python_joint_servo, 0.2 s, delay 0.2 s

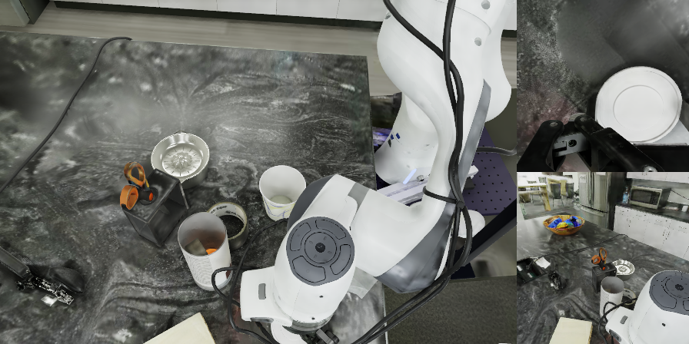R joints 25 10 26 -125 -6 134 14, 354 428 6, 0 0 -100, -64 76 0, 78. Camera 426 573 722, -4 -55 -83, -100 7 0
arm.servo_j([0.441, 0.173, 0.445, -2.179, -0.108, 2.343, 0.240])
arm.gripper.move(0.078)

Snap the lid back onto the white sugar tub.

arm.servo_j([0.431, 0.027, 0.440, -2.060, -0.013, 2.088, 0.214])
arm.gripper.move(0.038)
